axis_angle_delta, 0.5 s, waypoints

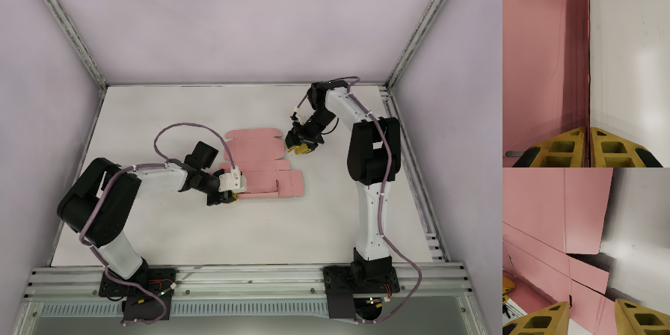R 395 -148 63, -22 48 -85, 8 -86 -51, 29. L 250 43 26, -1 -66 -75, -100 0 1, 1. Camera -112 -3 852, 49 -1 -87, -1 -100 0

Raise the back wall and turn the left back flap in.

right position: -2.0 -0.4 -0.4; rotation: -0.30 0.89 0.35 5.7; gripper: 3.0
left position: 0.0 -0.1 0.2; rotation: 0.85 -0.23 -0.47 0.5; gripper: 0.0
